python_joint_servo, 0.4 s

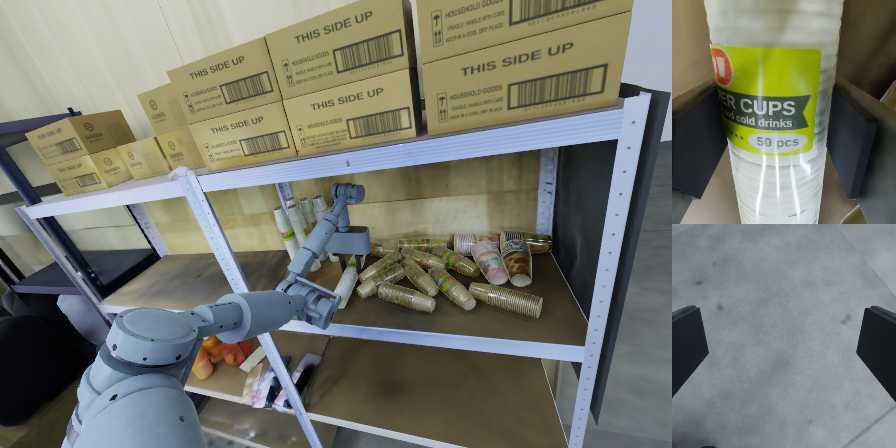R joints 114 -76 -88 -78 16 51 -6, 564 -420 -286, 57 -2 -82, 0 -100 3, 88. L joints -153 -60 89 -63 -16 112 -15, 596 764 28, -3 8 -100, 53 -84 -8, 45. Base. Head 54 32. Camera 145 33 613, 47 78 -41, 77 -59 -24
right.servo_j([1.994, -1.329, -1.529, -1.359, 0.273, 0.888, -0.113])
right.gripper.move(0.088)
left.servo_j([-2.666, -1.054, 1.547, -1.096, -0.271, 1.950, -0.262])
left.gripper.move(0.045)
base.move(0.000, 0.000, 0.000)
head.move(0.950, 0.560)

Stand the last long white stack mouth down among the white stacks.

right.gripper.move(0.087)
left.servo_j([-2.611, -1.047, 1.530, -1.306, -0.218, 1.990, -0.327])
left.gripper.move(0.043)
base.move(0.000, 0.000, -0.001)
head.move(0.949, 0.559)
